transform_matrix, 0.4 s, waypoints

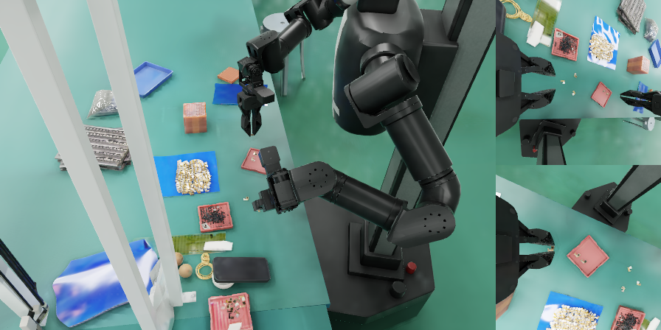R 351 -101 41, -6 18 -98, 78 63 7, 13. L 247 251 81, 24 -47 -85, -88 -47 0, 33. Camera 159 1028 1083, 12 -68 -73, -98 -18 0
right matrix: -0.628 0.777 -0.055 0.351 0.760 0.626 0.176 -0.101 0.171 0.068 -0.983 0.041; gripper: 0.013
left matrix: 0.397 -0.885 0.244 0.247 -0.751 -0.466 -0.467 0.251 0.527 0.003 -0.850 0.081; gripper: 0.033

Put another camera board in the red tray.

right matrix: -0.152 0.988 0.011 0.303 0.940 0.141 0.310 -0.050 0.304 0.058 -0.951 0.042; gripper: 0.000
left matrix: 0.397 -0.885 0.245 0.248 -0.751 -0.467 -0.467 0.251 0.527 0.002 -0.850 0.081; gripper: 0.031
